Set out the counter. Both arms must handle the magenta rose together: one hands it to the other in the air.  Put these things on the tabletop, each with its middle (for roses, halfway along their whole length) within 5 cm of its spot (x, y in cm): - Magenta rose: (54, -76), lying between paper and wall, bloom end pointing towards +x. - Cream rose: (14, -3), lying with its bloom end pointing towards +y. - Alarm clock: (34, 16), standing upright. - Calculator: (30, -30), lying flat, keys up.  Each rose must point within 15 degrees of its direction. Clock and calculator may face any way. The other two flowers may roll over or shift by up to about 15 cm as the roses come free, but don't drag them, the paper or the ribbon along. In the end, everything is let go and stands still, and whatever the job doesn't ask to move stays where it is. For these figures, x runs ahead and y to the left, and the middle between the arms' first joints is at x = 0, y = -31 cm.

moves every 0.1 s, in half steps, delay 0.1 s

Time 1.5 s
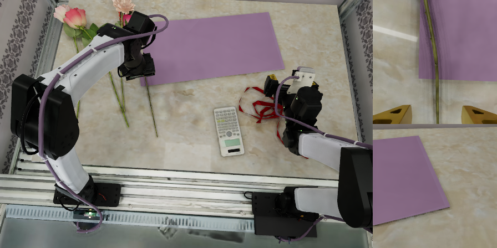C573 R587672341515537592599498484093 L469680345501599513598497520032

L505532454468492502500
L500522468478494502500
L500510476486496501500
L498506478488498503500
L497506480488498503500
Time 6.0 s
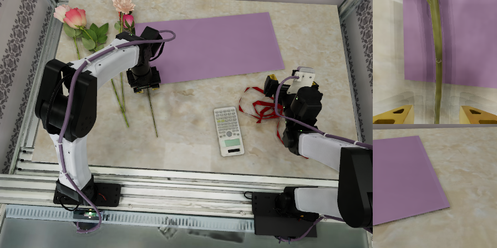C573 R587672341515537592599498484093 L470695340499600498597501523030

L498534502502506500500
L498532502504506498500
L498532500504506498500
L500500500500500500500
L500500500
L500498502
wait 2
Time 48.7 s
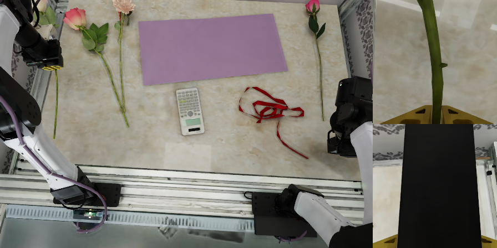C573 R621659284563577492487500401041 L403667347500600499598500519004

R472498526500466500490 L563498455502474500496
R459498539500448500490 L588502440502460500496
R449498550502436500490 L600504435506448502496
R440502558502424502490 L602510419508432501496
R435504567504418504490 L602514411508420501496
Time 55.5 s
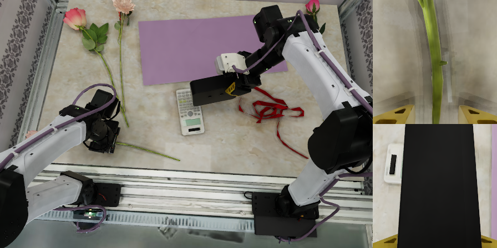C573 R532658328443581489482500598041 L443696293501600500520500598029

R483490491495500514490
R483490493495500514490
R483490493493500515490 L500492500
R483490493495500514490 L500486500
R483490493495500514490 L500466502500502502500
R483488491495500514490 L502448502502504502500
R483488491495500514490 L509424507504512502500
R483490493495500514490 L511412511506520504500
R483488491495500514490 L515410509507536508500
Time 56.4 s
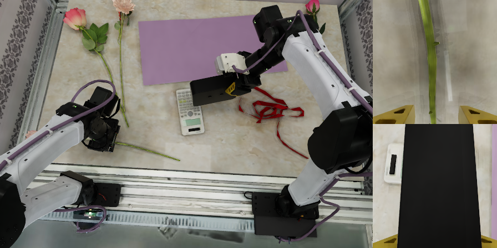C573 R532658327443581489482500598041 L444690294501600502522498597029

R483490491495500514490 L516414503507550514500
R483490493495500514490 L520422503509564517500
R483488493495500514490 L523428506513574519500
R483488491495500514490 L523432512516580521500
R483488491495500514490 L525432516520584523500
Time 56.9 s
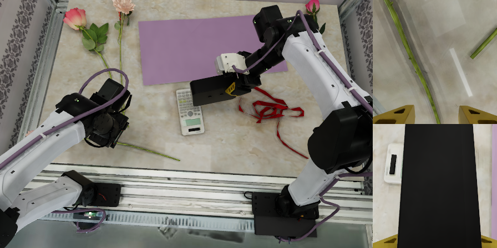C573 R532658327443581489482500598041 L452677295500600507553494585029

R483490493495500514490 L527432520522588523500
R483490491495500514490 L528434522522588523500
R483490491495500514490 L526434524522588523500
R483488493495500514490 L528436526524588522500
R483488491495500514490 L530440530526588520500
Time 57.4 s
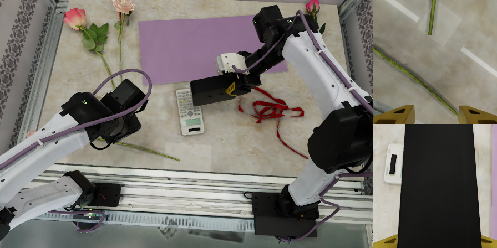C573 R532658327443581489482500598041 L462666297499598521591492540029

R483490491495500514490 L534442532527588516500
R483488491495500514490 L537444539533586508508
R483488493495500514490 L543444545538586499508
R483488491495500514490 L550444553545586489512
R483488493495500514490 L560442558550586476508
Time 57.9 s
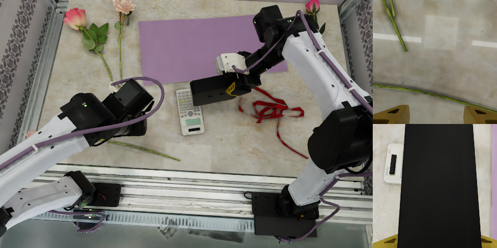C573 R532658327443581489482500598041 L468660300508595531599495490041

R483490493495500514490 L566448557550586470513
R483488493495500514490 L566454559550584468509
R483488491495500514490 L575448561552586464513
R483490491495500514490 L578442561553588460508
R483488493495500514490 L582434558555590458512
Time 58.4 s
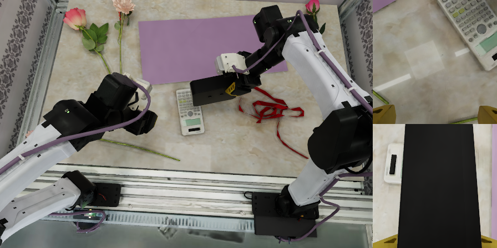C573 R532658327443581489482500598041 L475658307538585537583486446061

R483490493495500514490 L584430556557590456509
R483488491495500514490 L586434552557590458512
R483488493495500514490 L584440548557588458508
R483488493495500514490 L585448544553580460509
R483490491495500514490 L587452540551572462506
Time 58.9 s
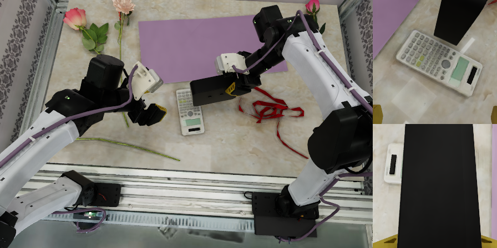C573 R532658327443581489482500598041 L485655315567569527551485415077

R483488493495500514490 L593460538546558467505
R483488493495500514490 L595460541544546469500
R483490493495500514490 L597462541540532473500
R483488493495500514490 L601464541536522477500
R483488491495500514490 L593464539533514480500
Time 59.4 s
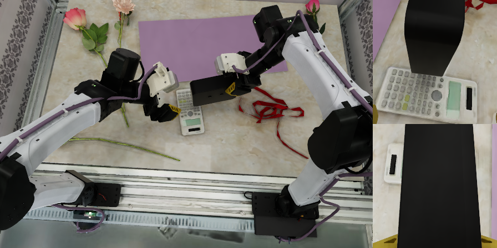C573 R532658327443581489482500598041 L500662318579559512523489403083

R483490493495500514490 L581466544529506480500
R483488493495500514490 L566462547527500482500
R483488491495500514490 L553460546525498484500
R483488493495500514490 L543454545523498484500
R483490491495500514490 L537452541523498484500
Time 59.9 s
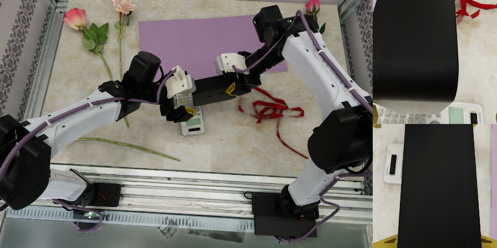C573 R532658327443581489482500598041 L509665319581557511519493402083

R483488493495500514490 L531452538521498486500
R483488493495500514490 L526452534519498487500
R483488493495500514490 L522452532519498487500
R483490491495500514490 L522454532517498487500
R483488491495500514490 L520454531517498487500
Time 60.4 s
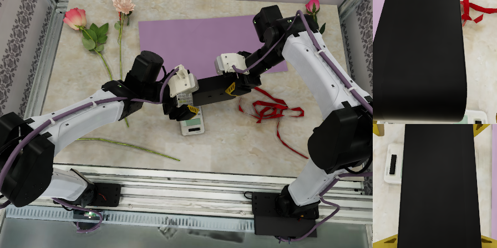C573 R532658327442581489482500598041 L511665320582556512519494402083

R485490493495500514490 L520456531517498489500
R485490493495500512490 L520456531517500489500
R487492493495500512490 L520456531517500489500
R487492493495500510490 L520456529517500489500
R487492493495500510490 L520456529517500489500
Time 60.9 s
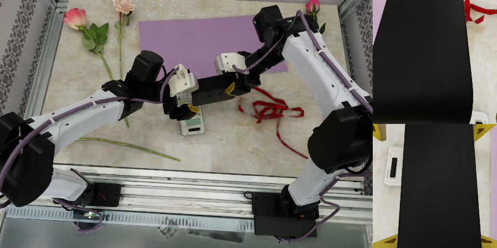C573 R532658327441580489482500598041 L511664320582556513519494402083

R487492493495500510490 L520456529517500489500
R487492493495500510490 L520456529517500489500
R487492493495500510490 L520456529517500489500
R490494495497500510490 L520456529517500489500
R492496497496500506490 L518462525515500489500
R496500496 L511476517512500493500
L505490508506500496500
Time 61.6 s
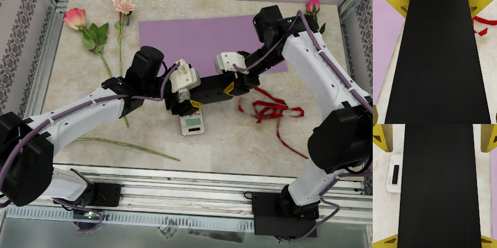C573 R530657327438578488482501598041 L513660323584552516519499402083

L502496506
L502496504
L500498504
hold
hold
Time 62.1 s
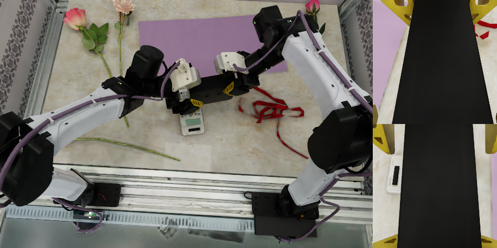C573 R530657327438578488482501598041 L513659324584551516519499402083

L500498502502500500460
L500498502502500500460
L500498502502500500460
L500498504502498500460
L498498506502498500460
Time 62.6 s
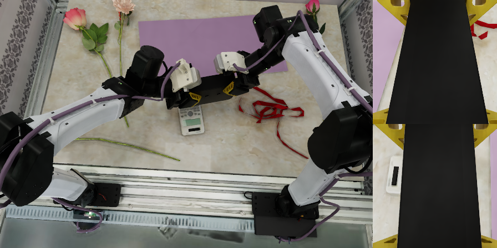C573 R530657327438577488482501598041 L513659323585551516519499402041

L498498504502498500460
L498498504502498500460
L500498504
L498498506
R502502498498500500535 L498498506
R502500498498500500535 L498498506
R502500498500500500530 L500498504
R504504502 L500492502
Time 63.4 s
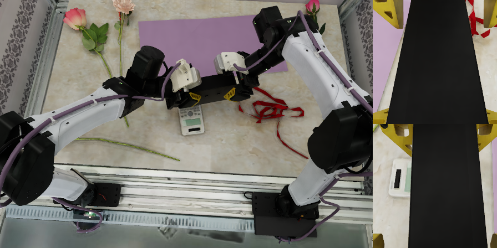C573 R529656326437576487482502598074 L513660324584552517520499402041

R504504506 L502490500
R505502508504500496500 L502490500
R505500510506500496500 L502490498
R509496511506500496500 L502490500
R515490511506500496500 L502490498
R529478512506504494500 L490490501502498496490
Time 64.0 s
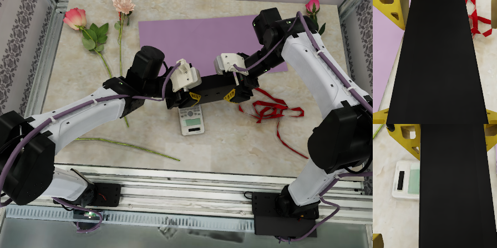C573 R529657325436575485482504598074 L513661324583552517520499402041

R541468513507506491500 L478490502502494496490
R561456510511512485500 L448490504502484496490
R579450504513518481500 L418488506502474496490
R586448496514520475500 L379476513506458494490
R589446488514522471500 L354466528510444493490
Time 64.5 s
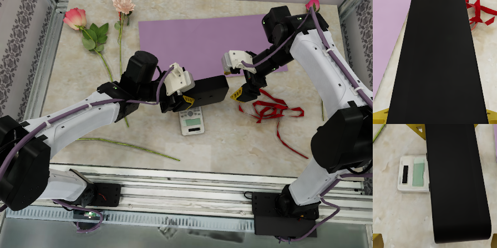C573 R535654325437576486487507599074 L505664323581555521527497404041

R575460487514520471500 L342466527510438493490
R561476490510518471500 L342472527510434493490
R548490495506514475500 L339480523508432493490
R538494501507510479500 L335490522506428496490
R534494504507508483500 L333496520504426496490
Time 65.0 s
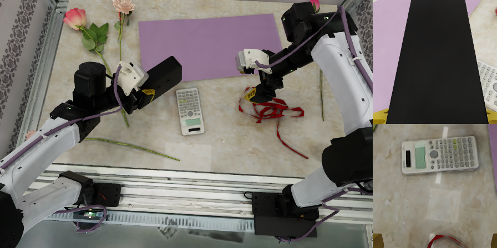C573 R543648322442581493495504600074 L473660329565552555565500424041

R530492504509508483500 L333500518502424496490
R530492504509508483500 L333504514500424496490
R528492504509508485500 L332506512498424498490
R528490506511506485500 L336510508500428498490
R527488506511506485500 L342512501500432498490
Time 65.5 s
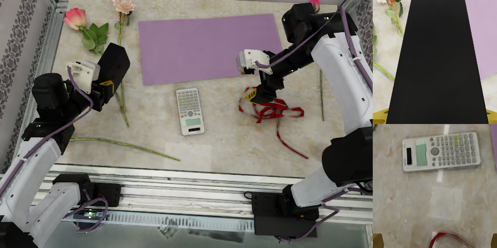C573 R544649322443581493496506600074 L436661334526552581595500470041

R527488508511506485500 L349514495502438498490
R527488508511506485500 L355510492506444500490
R527488508511506485500 L367512491508454499490
R527488508511506485500 L377516493508460501490
R527488508511506485500 L404518497510470503490
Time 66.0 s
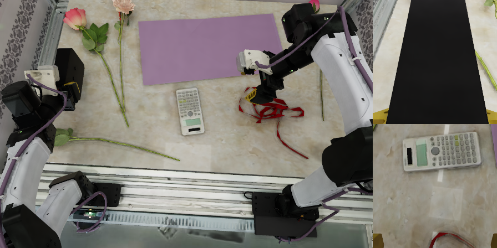C573 R544649322443582493496506600074 L406667332494556582600498508041

R525488508511506487500 L426518501512478505490
R521490507509504491500 L454520505514488505490
R513494507508502493500 L468520506517492507490
R507498508506500496500 L482514507517498507490
R505500508 L489508509519500507490
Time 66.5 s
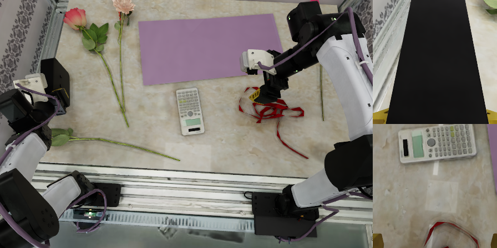C573 R546648322446584497498503600074 L398676330486558580598498519041

R505500508 L489498511519500509490
R505498508 L493496511517500507490
R503498508 L496496506512500505490
R503498508 L498496502510500503490
R503498508 L500494498510500503490
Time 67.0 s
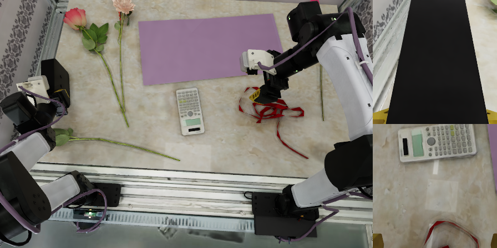C573 R547648322447585497498503600074 L396679332485555582598499519041

R503498508 L500494498508500503490
R503498508 L500494498508500501490
R503498508 L500494498508500501490
R502498506 L500492498506500502490
R500498506 L500492498506500502490
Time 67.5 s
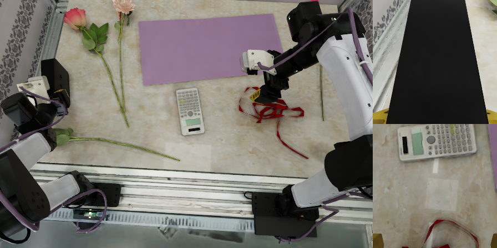C573 R547648322448585497498503600074 L396679332484554583598499519041

R500496506 L500492498506500502490
R500496506 L500492498506500502490
R500496506 L500492498506500502490
R500496506 L500492498506500502490
R500496506 L500492498506500502490
R500496506 L500492498506500502490
R500496506 L500492498506500502490
R500498506 L500492500
R498498506 L500492500
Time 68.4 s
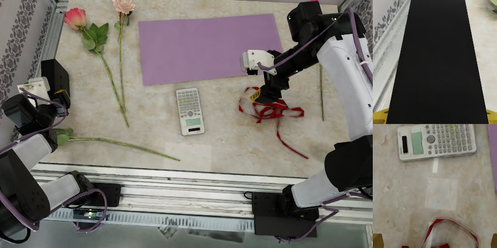C573 R547648322448585497498502600074 L396680332484553583598500519041

R500498506 L500492502
R500498506 L500492502
R500498504 L500492502
R500498504 L500492502
R500498504 L500490502
R500500504 L500490502
R500498504 L500492502
R500498504 L500492502
R500500504 L500492502
R500500504 L500492502
R500500504 L500492502504502500539
R500500504 L500492502502502500539
R500498504 L500494502502500500534
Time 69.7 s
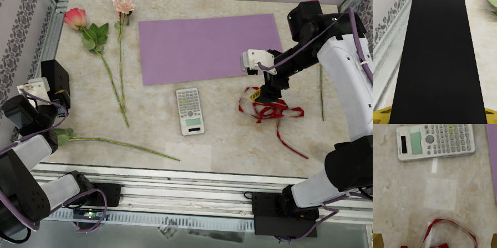C573 R547648322448585498498502600075 L396678332484550585598500519077

L504506498
L504516494494500496500
L506518494492500497500
L506518494492500497500
L505514490490500495500
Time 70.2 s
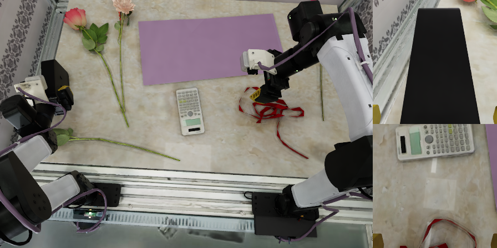C573 R547647322448585498498501600075 L396676333483547587598501519079

L505506488490500495500
L507486481488500495500
L508478475483500493500
L508462473473500490500
L510456471463500487500
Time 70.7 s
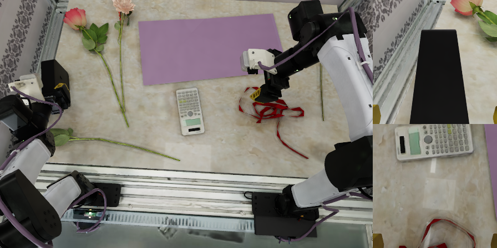C573 R547647323448585498498501600075 L395665332482542589598502519079

L512464469443500482500
L515482461424500479500
L517510455412498478500
L520534448406498479500
L524560442414498480500
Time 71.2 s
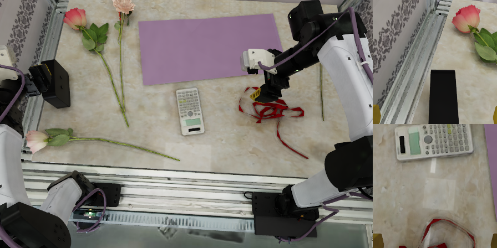C573 R547647323448585498498501600075 L394645335484559579598500519079

L522564440425500483500
L520560440441500488500
L517550451455502491500
L517542459466502494500
L514536467470502496500
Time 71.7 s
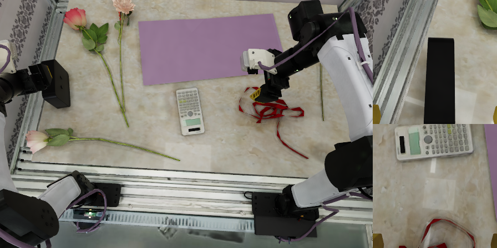C573 R547647323448585498498501600075 L395648331488575565598498521079

L512530471474502498500
L510528473476504498500
L510528475476504498500
L510528475476504498500
L510528475476502500500
L510528475476502500500
L510528475476502498500
L510528475476502498500
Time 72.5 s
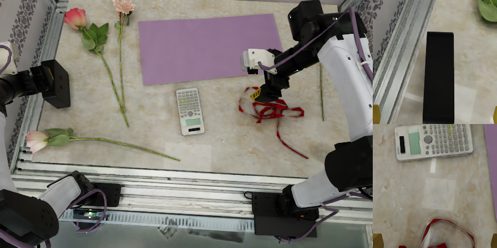C573 R547647323448585498498501600075 L395649330488576564598498521079

L510528475476502498500
L510528475476502498500
L510526475476502498500
L510526475476502498500
L510526475478502498500
L508524475480502497500
L508524475482504497500
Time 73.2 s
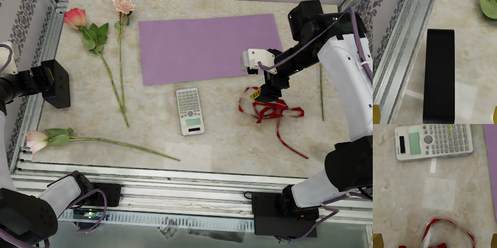C573 R547647323448585498498501600075 L395650330488577562598499521079

L510522477482504497500
L508524477482502497500
L510522477482502497500
L508524475482502497500
L508524475482502497500
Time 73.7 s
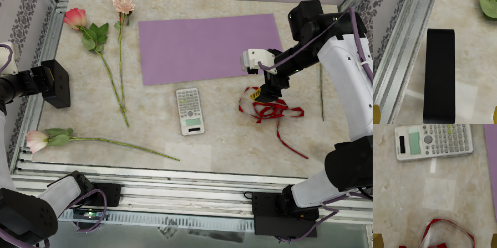C573 R547647323448585498498501600075 L395650330488577562598499521079

L508524477482502497500
L508524477482502497500
L508522475482502497500
L508522475482502497500
L508524475482502497500
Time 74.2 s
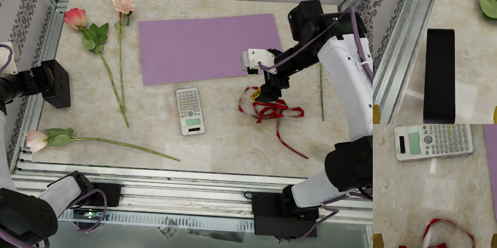C573 R547647323448585498498501600075 L395650330488577562598499521079

L508524477482502497500
L508524477482502497500
L508524475482502497500
L508524475482502497500
L508522477482502497500
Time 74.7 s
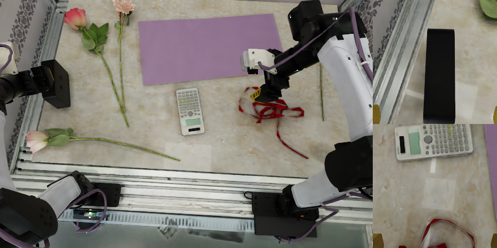C573 R547647323448585498498501600075 L395650330488577562598499521079

L508524477482502497500
done
